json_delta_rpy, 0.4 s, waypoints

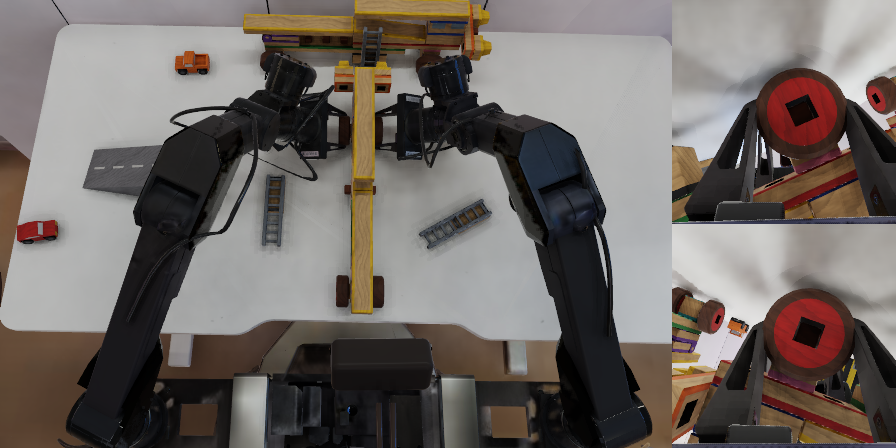R 484 -45 32, 27 66 -70, -93 -1 -37, 51. L 484 22 33, 28 -64 -72, 93 -2 38, 51. Camera -1 33 954, 32 0 -95, 0 -100 0

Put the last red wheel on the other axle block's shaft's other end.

{"right": {"position": {"x": 2.3, "y": -4.1, "z": 0.1}, "rotation": {"roll": -0.9, "pitch": 0.4, "yaw": -1.2}, "grip": 0.10}, "left": {"position": {"x": 1.3, "y": 2.3, "z": -0.6}, "rotation": {"roll": 0.9, "pitch": 0.3, "yaw": 1.1}, "grip": 0.11}}
